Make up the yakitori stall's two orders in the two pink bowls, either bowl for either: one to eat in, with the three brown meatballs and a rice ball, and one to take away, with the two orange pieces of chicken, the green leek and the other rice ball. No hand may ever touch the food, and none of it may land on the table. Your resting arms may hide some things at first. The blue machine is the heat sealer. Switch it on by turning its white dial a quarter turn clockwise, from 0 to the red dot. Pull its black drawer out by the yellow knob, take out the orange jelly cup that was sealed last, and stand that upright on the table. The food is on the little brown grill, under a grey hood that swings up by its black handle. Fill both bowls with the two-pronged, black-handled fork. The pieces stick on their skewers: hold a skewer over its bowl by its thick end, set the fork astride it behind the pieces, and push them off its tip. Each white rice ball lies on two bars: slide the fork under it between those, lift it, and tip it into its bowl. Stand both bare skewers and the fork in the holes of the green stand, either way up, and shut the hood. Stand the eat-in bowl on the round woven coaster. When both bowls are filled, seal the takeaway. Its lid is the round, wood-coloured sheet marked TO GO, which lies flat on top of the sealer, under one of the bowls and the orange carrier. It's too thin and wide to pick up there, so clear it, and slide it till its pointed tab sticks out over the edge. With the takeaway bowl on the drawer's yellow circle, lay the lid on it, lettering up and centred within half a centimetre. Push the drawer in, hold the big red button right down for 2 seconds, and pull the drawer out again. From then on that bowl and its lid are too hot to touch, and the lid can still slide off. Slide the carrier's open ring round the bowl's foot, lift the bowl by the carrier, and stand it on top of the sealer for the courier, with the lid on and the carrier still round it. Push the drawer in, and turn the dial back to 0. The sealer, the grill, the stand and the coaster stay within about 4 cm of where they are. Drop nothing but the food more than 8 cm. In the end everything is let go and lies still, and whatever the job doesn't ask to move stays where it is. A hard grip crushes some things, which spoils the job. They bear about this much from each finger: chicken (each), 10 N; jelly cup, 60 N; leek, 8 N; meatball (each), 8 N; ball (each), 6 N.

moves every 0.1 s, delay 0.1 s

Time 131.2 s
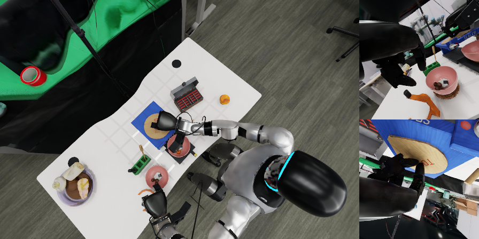C576 R473707289464592516407465496000e549672280 L477705216470595512492510401031e510641180

R513508518499500497500 L561492564509541513500
R515508524500501497500 L562492563509541514500
R516508528501503497500 L561495563509539514500
R516508528501503497500 L560497561508536513500
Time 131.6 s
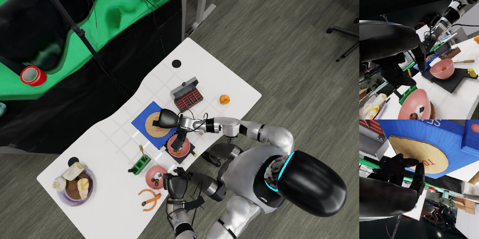C576 R475707293463592515407464494000e551673283 L497703237467588535447514416031e507643183

R516508528500503496500 L554502557506531509500
R517508529500503496500 L548505552505526507500e485529529
R517508528500503497500 L537508544502518504500e489528529
R516508527500503497500 L529509539501513503500
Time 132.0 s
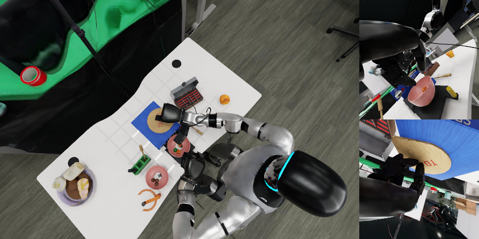C576 R478707298464592515407465494000e553674287 L512707253473584547424512436031e502651192

R513508521499503497500 L523512537499508501500
R511508516499503497500 L521515536498504500500
R509501513500504497500 L517516536497499499500
R509494513500504497500 L516517535496495498500
